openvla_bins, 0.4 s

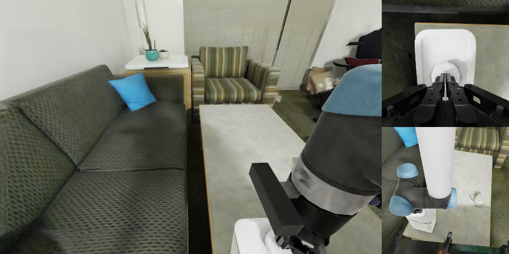R 175 209 287, 1 84 55, -3 -55 84, 3. Camera 529, -1 -84 -55

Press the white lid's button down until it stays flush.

128 136 133 128 128 128 11
